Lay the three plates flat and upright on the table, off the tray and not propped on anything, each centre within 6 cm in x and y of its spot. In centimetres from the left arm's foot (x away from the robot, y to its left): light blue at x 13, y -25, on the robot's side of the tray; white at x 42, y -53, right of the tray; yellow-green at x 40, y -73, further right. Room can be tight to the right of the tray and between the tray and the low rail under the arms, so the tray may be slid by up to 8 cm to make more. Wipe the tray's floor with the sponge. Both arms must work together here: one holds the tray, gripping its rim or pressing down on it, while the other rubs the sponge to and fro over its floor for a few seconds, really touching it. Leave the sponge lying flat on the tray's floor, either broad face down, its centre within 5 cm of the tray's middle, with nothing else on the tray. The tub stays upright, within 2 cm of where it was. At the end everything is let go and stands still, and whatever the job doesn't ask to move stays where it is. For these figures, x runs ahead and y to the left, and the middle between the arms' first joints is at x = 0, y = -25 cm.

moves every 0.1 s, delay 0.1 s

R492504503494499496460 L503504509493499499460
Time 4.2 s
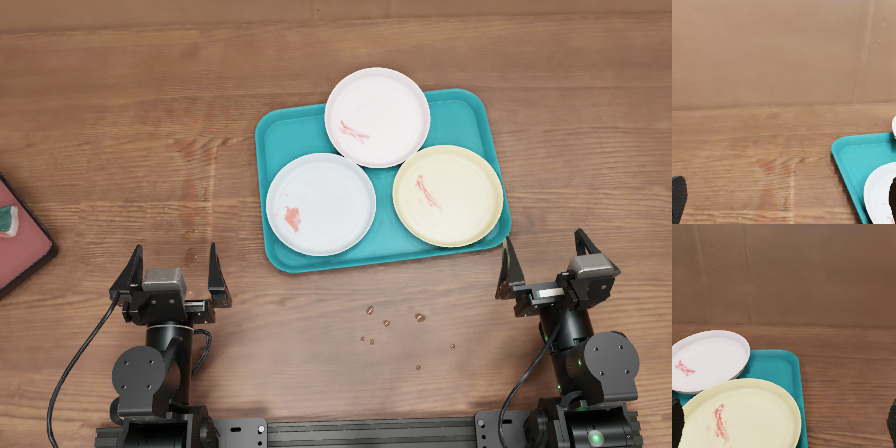C571 R562682311488506599599501512095 L441682307497507600600505503095

R484508505487498491460 L507507517486499498460
R479507507483499487460 L509509525480498498460
R482492508486501485477 L506502527481496497476
R485487510488503485488 L505498529482495497488
R486489511488504485500 L506497530483494497500
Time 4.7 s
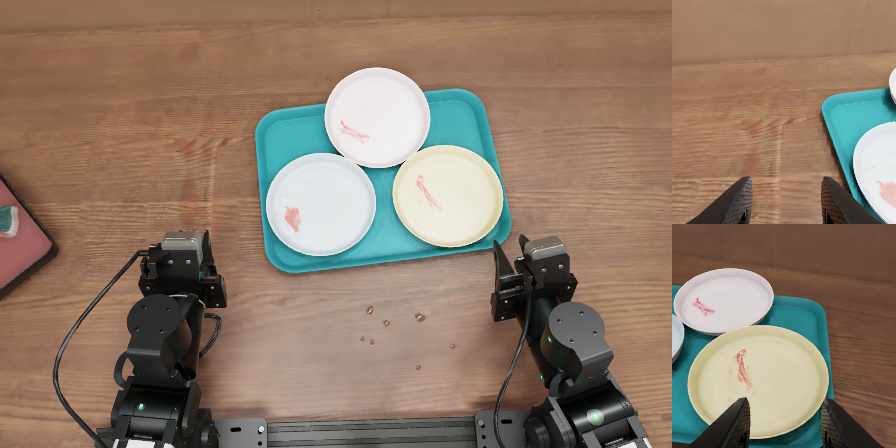C571 R552691312483534593597492521034 L445688315498533594600505500033

R485490512488504486500 L508499530482495496500
R484490513488503487500 L508501530481495496500
R482489514488503488500 L509500531482495496500
R479489514488502490500 L511499532483495496500
R477489515488502491500 L511500532483495496500
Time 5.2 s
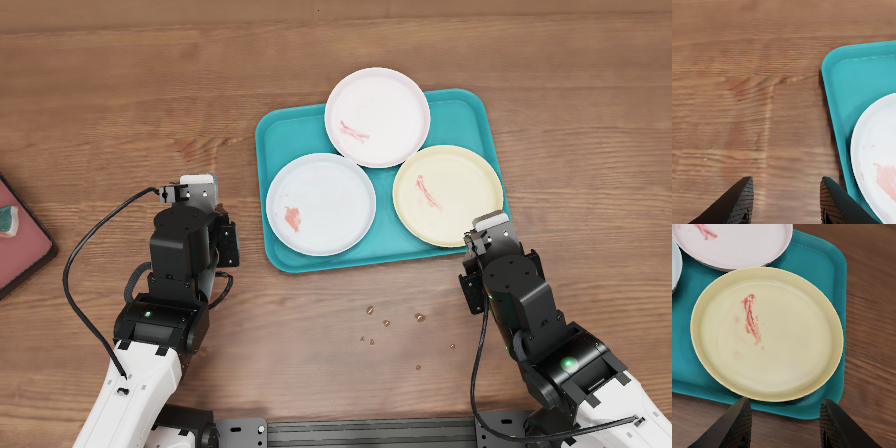C571 R544696314493562578592474529033 L449693326496563577600503503032

R475490516488502491500 L511500534483495496500
R473489516489501491500 L512501534482496496500
R472491516489501491500 L514502534482497495500
R472492516488501491500 L516503534483497495500
R471494517488501491500 L517504534482497494500
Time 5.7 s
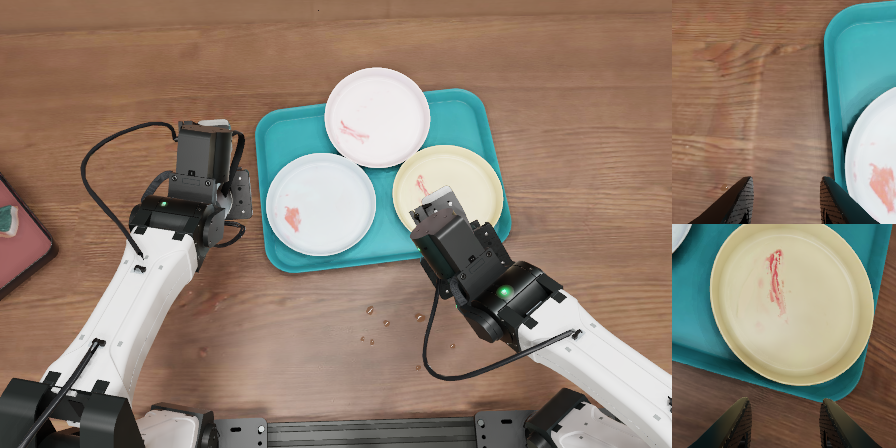C571 R534700316509583555583464542033 L452697338493586550600504508032

R469494517488501492500 L517506534482497494500
R468496516487500492500 L517506534482497494500
R467498516487500492500 L517507534482497494500
R466501515486499492500 L516509534481497494500
R469508515486499493500 L516518534484497495500
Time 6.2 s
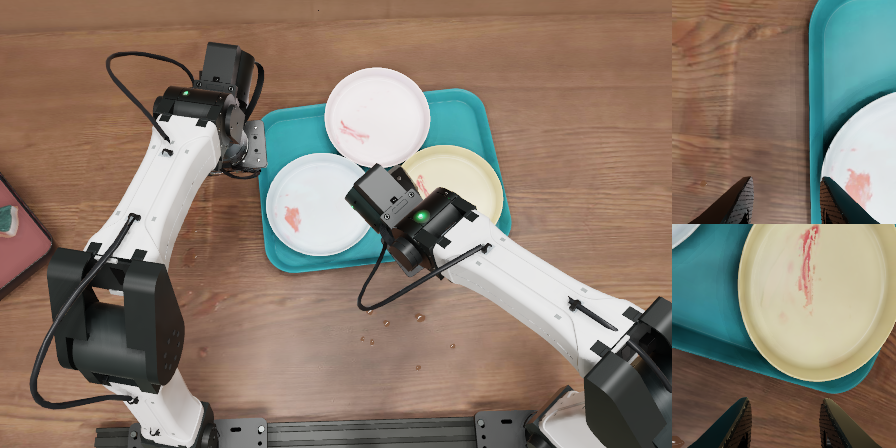C571 R525702320526591532574460553033 L457700349495598519600503509032

R472513515487499494500 L515525532487497495500
R479510512492500497500 L511521521491497496500
R488512511 L507521513496498497500
R494512510 L505519508500498497500
R497513510 L503520507
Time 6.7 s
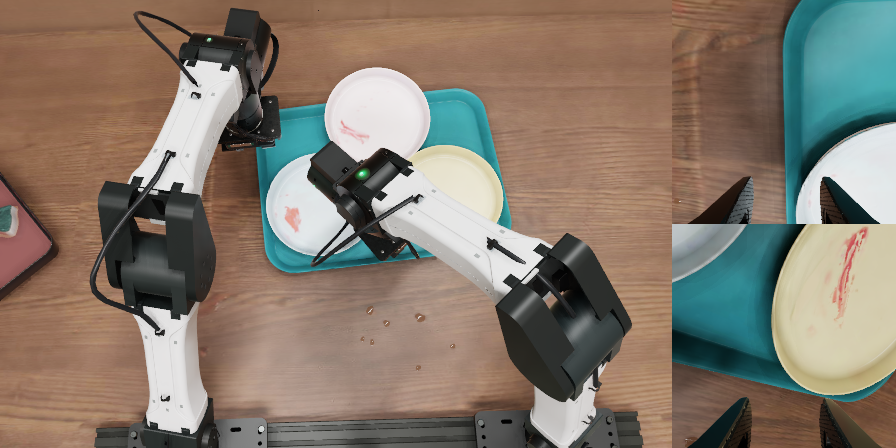C571 R519708323532592521572462558033 L461707357498600508599501510032

R500516507 L502525502
R504518504 L501526499496498499500
R505516504 L500525498496498499500
R504513504 L500523499497498499500
R503512504 L500522499497499499500
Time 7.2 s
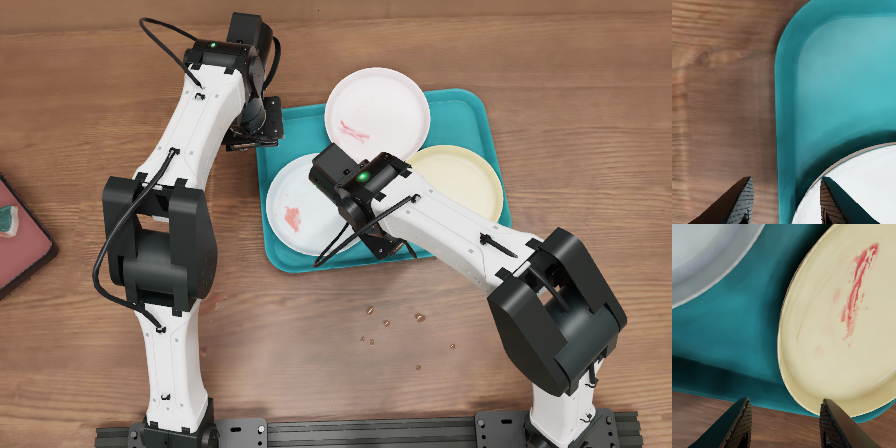C571 R519713325531593522572462558033 L462711359499600509599500511032

R503512505 L500522499497499500500
R503513505 L500523498497499500500
R503511504 L499520498497499500500
R503508503 L499517497497499500500
R501505502 L499514498497499499500
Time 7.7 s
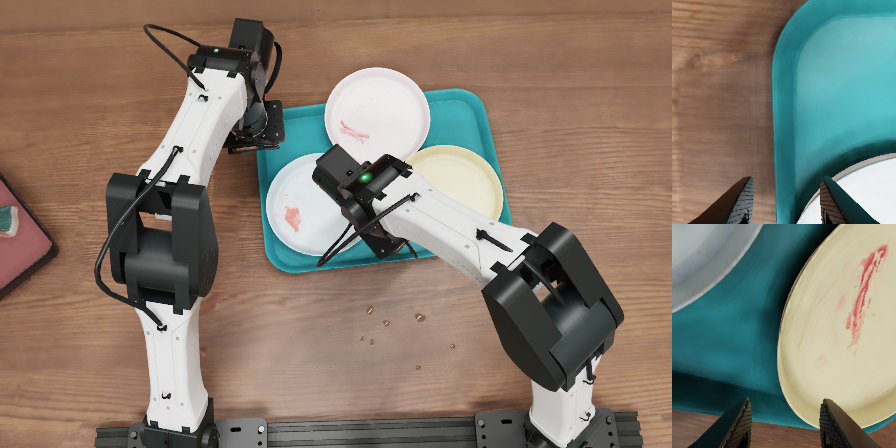C571 R520716325531593522572462559033 L462714359499600509599500511032

R501504503 L499514498497499499500
R501504503 L500513498497499500500
R501504503 L500513498497499500500
R501504502 L499511499
R500502501 L500506500
hold
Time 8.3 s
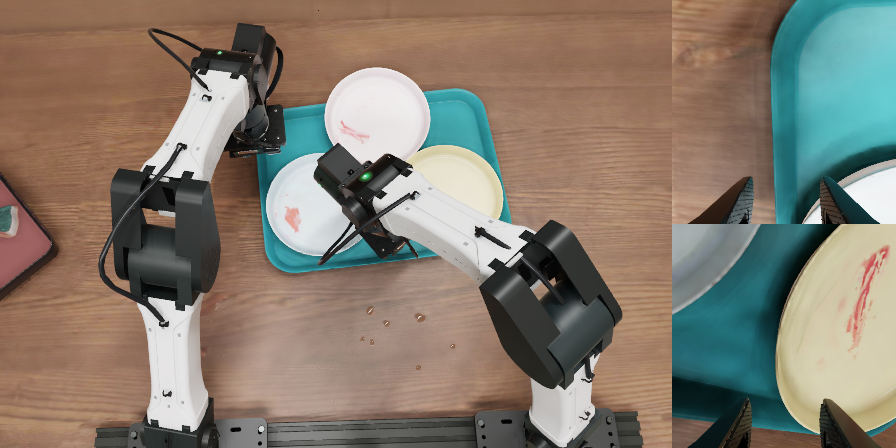C571 R521717326531593521572462559033 L462717358499600507599501511032

hold
hold
hold
R499503502 L499504501
R497507504 L499508501
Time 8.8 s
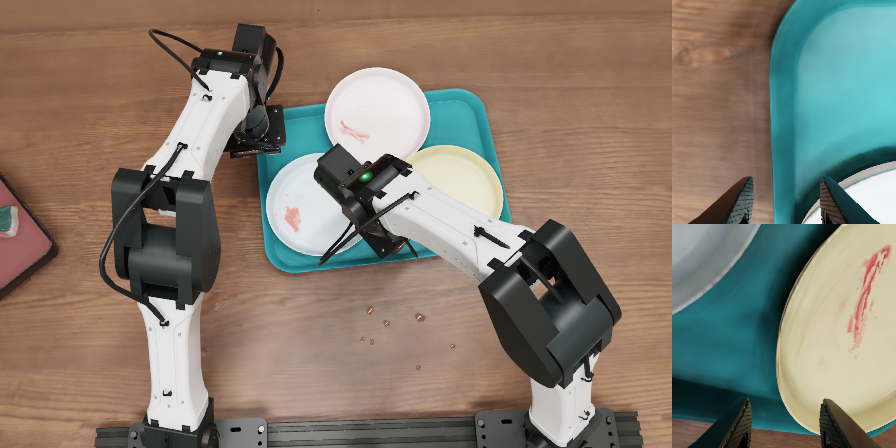C571 R521717326531593521572462559033 L462717359499600507599500511032

R498512505 L499514501
R500513505 L498517499
R501509504 L498514498
R503509502 L498512498
R503509501 L499509500
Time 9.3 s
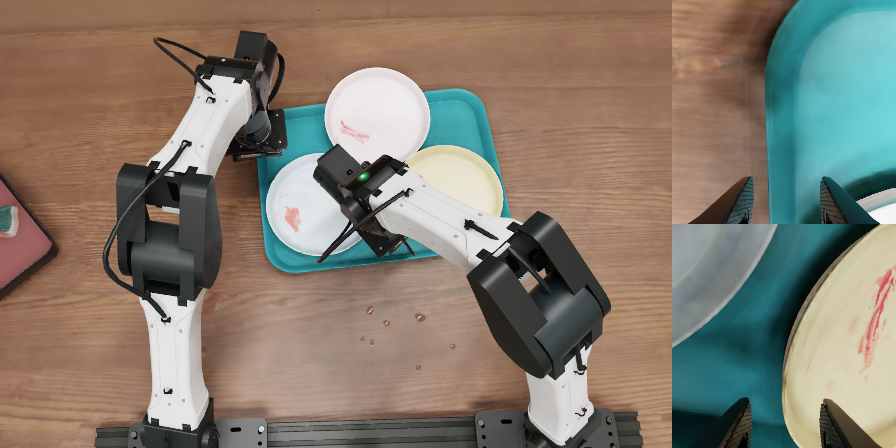C571 R520721328531593522572462558033 L462722359499600507599500512032

R504509501 L499509500
R504509500 L499510499
R504509501 L498510499
R504509500 L498510499
R503506500 L498507498
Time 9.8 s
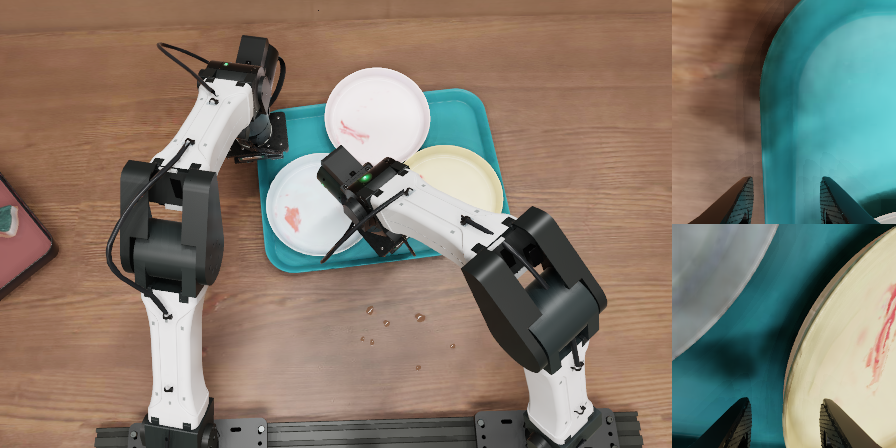C571 R521725329531593522572463558033 L462726360499600507599500512032

R502503499 L499504498
L499502498
hold
hold
hold
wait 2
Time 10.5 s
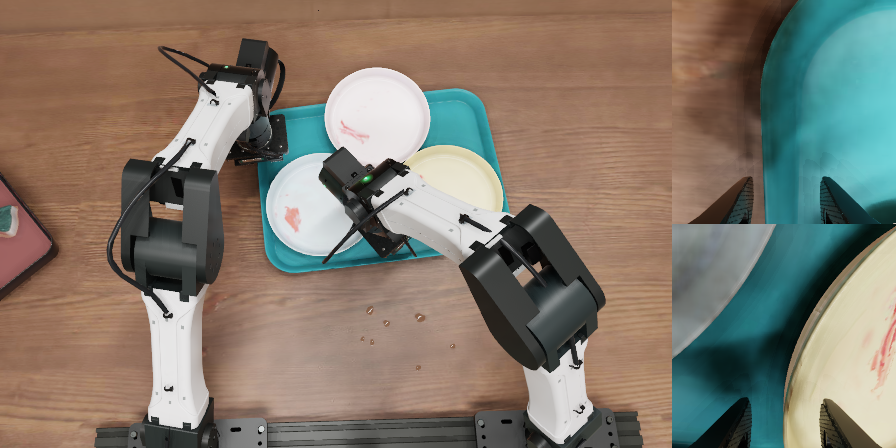C571 R521726329531593521572463559033 L461727360499600507599500512032

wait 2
R500500500500500500467 L500500500500500500468
R500500500500500500467 L500500500500500500468
R500500500500500500489 L501500500500500499490
L502500500500500500493
L502500500500500500492
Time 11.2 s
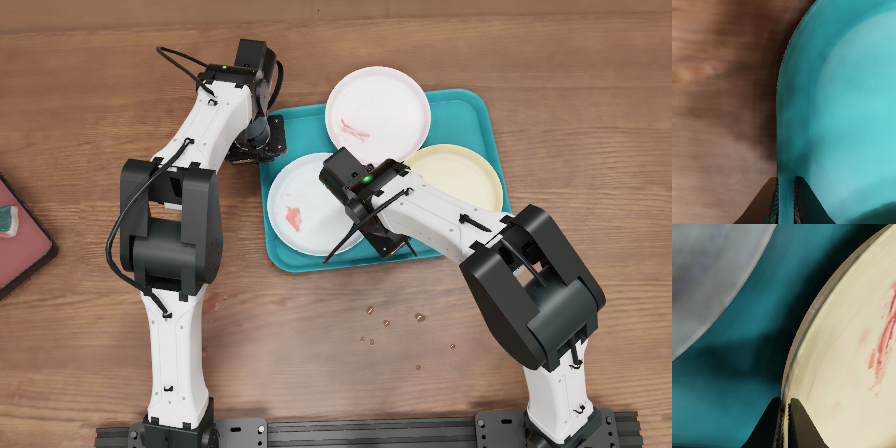C571 R522726329532592522572462558005 L461727360499600507599500512008

L502500500500500500492
R502493498502500502496
R505486498504500503496
R505486498503500502496
R506480499503500502496
R505476500503500502496
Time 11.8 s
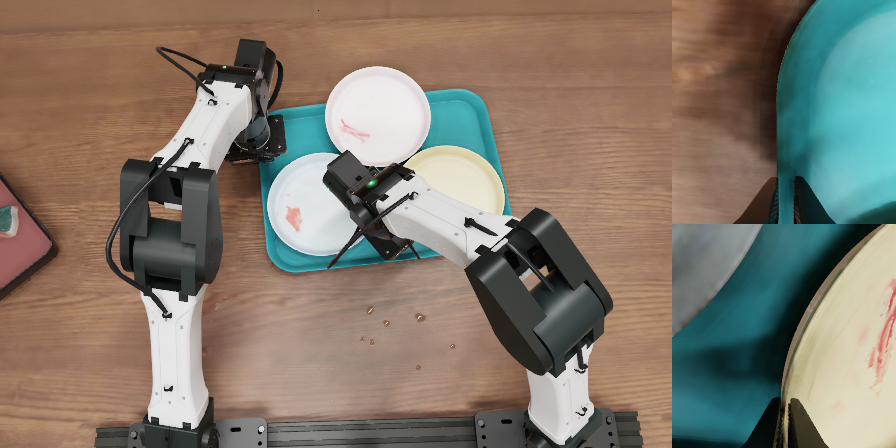C571 R523726328531592522572462559005 L461727360499600507599500512008

R506473500504500503497
R504472503505500503497
R505473503505500502497
R505474503504500501497
R505475503504500501497
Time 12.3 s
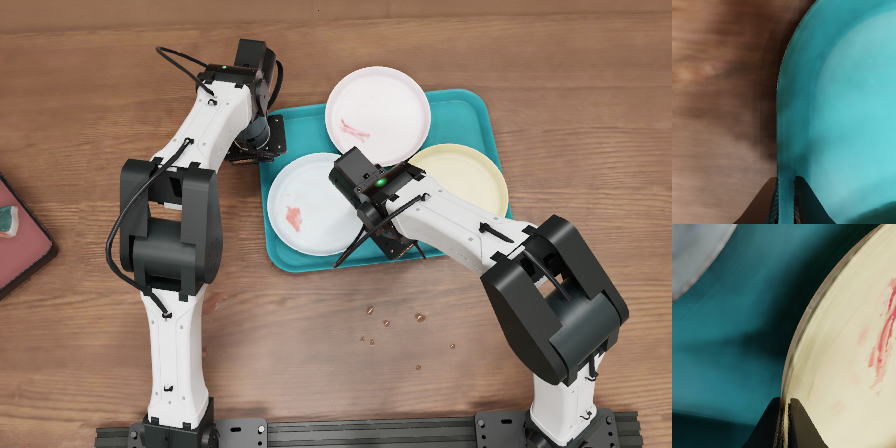C571 R524722327529593523572464558004 L461727360499600506599500512008

R505474504505501501497
R504475505506501501497
R503477505506501501497
R502480505505500501497
R502481505505500501497
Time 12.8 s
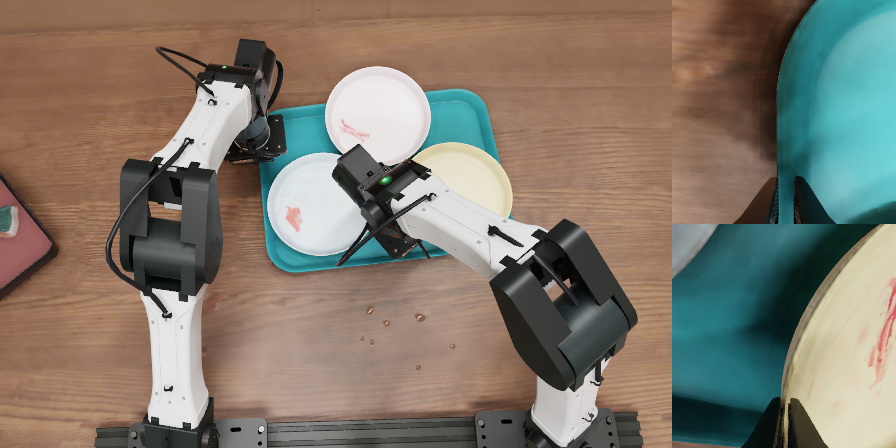C571 R525720327528593522573464559004 L461727360499600506599500512008

R502481505505500501497
R503481504505501501497
R502484504504501500497
R502490504503500499497
R501496504
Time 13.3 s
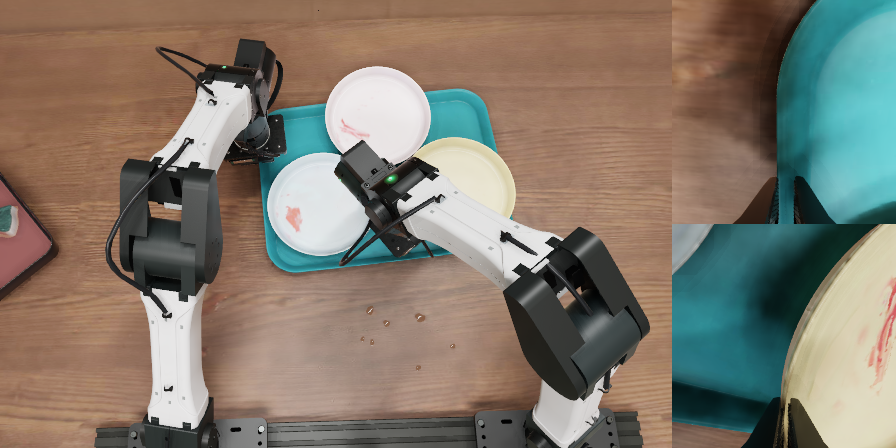C571 R525716327528593524573463558004 L461727360499600506599500512008

R500497504
R499498503
R499498503
R498498502
R498498502
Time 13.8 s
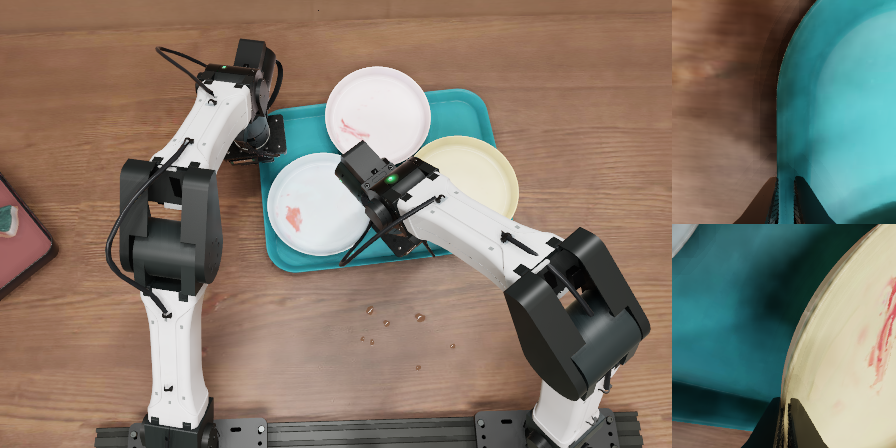C571 R526716327529592525572462557004 L461727360499600506599500512008

R498498502
R498498502
R498499502
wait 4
R511500502500501500497 L499499500
R523500504 L497499500
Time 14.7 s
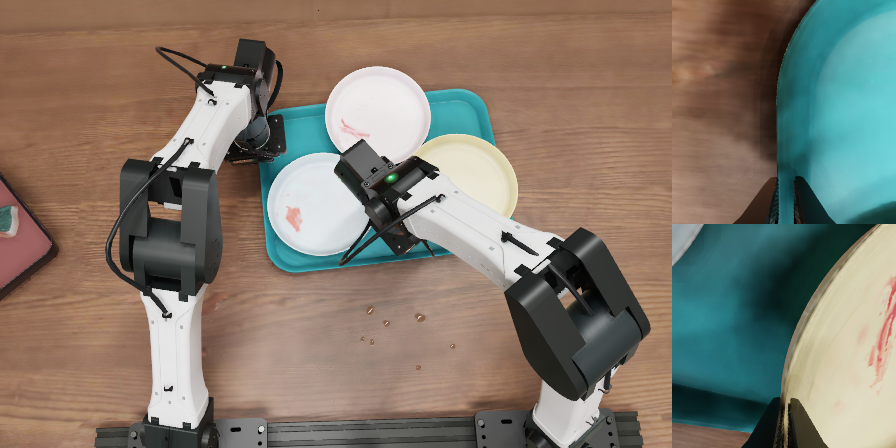C571 R526715328529592526572462557004 L461727360499600506599500512008

R536501505500503500497 L495499499
R545503500498502498497 L493498499
R544507497496501497497 L491498499
R544508496495500497497 L490498499
R544508497496500498497 L488499499
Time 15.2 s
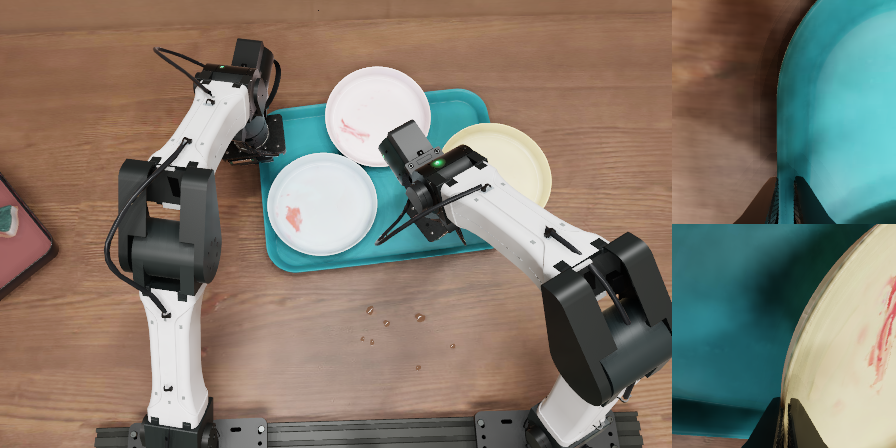C571 R541713333530592526576461552004 L461727360501600506599498512008

R543508496496500498497 L487498498
R542508496495500498497 L485498498
R542508496495500499497 L483499498501500503493
R541509496495500499497 L481499498500500504493
R541509495495499500497 L479499498500500505493
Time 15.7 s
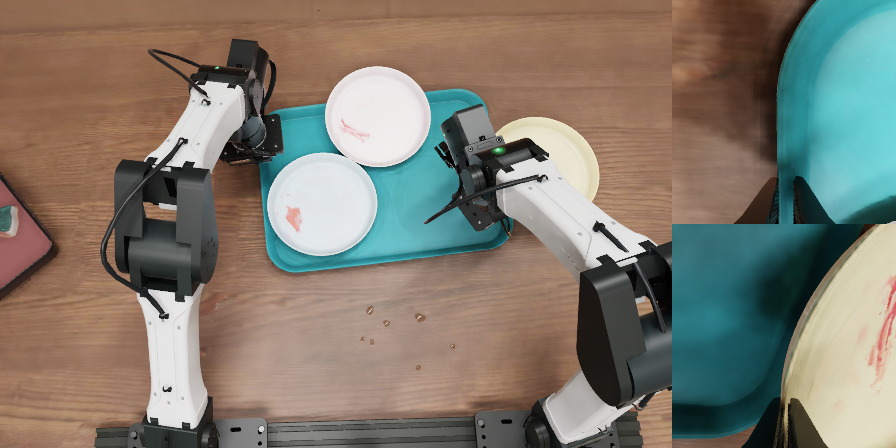C571 R558713336533591524578460548004 L461727360505600507599495512008

R539510495495499500497 L477499498500500506493
R538510495495499500497 L476499497500500506493
R537510495495499500497 L475499497500500507493
R537510496495499501497 L474499497500500507493
R537510496495499501497 L474499497500500508493
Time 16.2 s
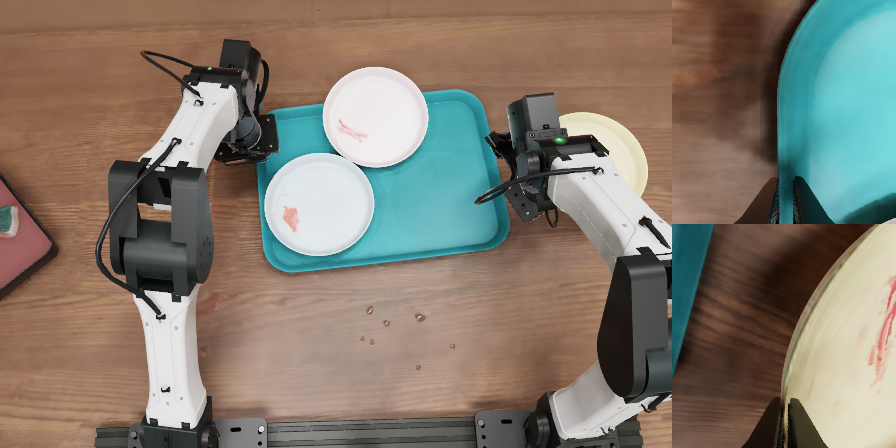C571 R578713338535591521579459545004 L459727360507600507599492511008

R536511498495499501497 L473499497500500508493
R536511500495499502497 L473498496500500508493
R534511503496499502497 L472498496500500508493
R535513507496498502497 L472499496500500509493
R534517507496497502497 L472499497499500509493
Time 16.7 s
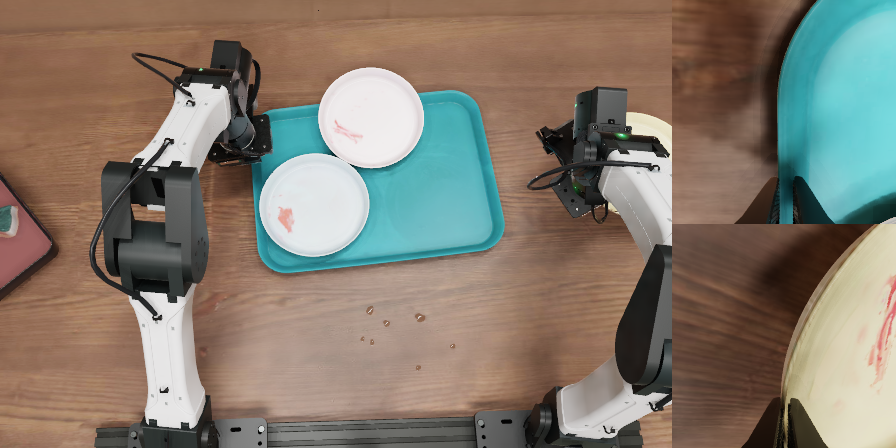C571 R595712339537591519581458542004 L457727360508599507599491511008

R531519506495497503497 L473499497499500509493
R519518503495497503497 L474498497500499509493
R508524503496497504497 L476498497500499509493
R500529503497497504497 L477499496499499509493
R499533501497497504497 L476499496499499509493
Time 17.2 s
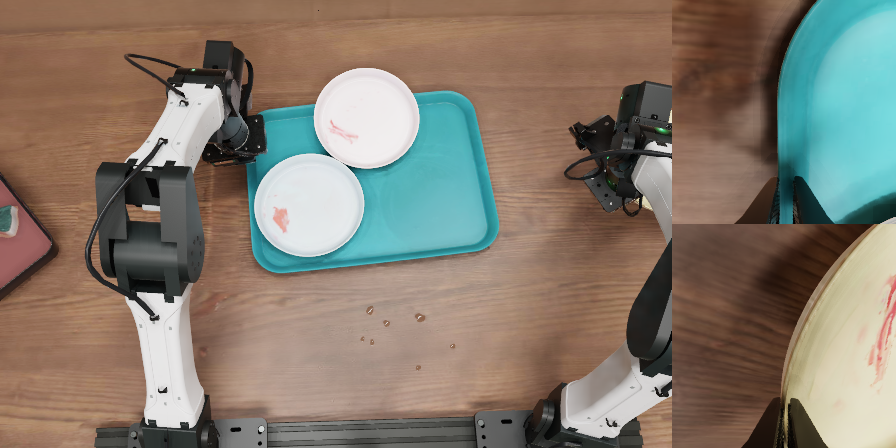C571 R606714341538591518580458542004 L455727360508599507599491511007

R498533497496498504497 L476498496500499509493
R497533492495498504497 L476498496500499509493
R495535489493499505497 L476499496499499510493
R495536487493499505497 L476499497499500510493
R495536488493499505497 L476498497499500510493
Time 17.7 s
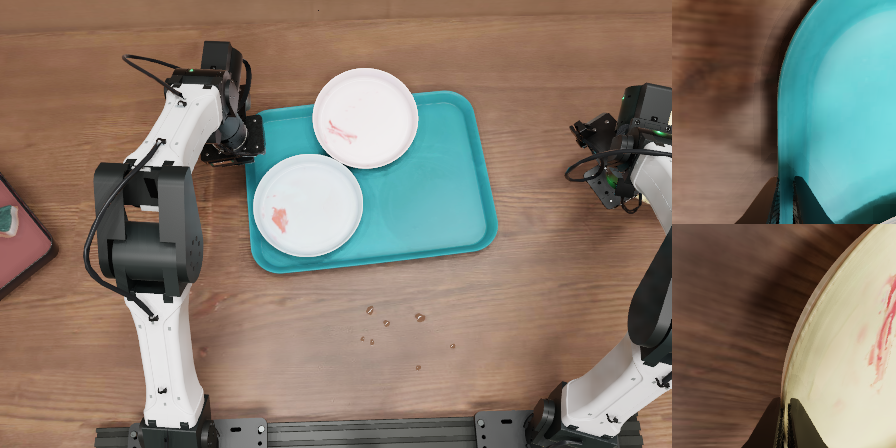C571 R608717344538590521579456542004 L455727360509599507599491511007

R495535488493499505497 L476498497499500510493
R494533488493499505497 L476498497500500510493
R493530487494499505497 L476498498500500510493
R492527487494499505497 L478498497499499510493
R492526487494499505497 L478498497499499510493
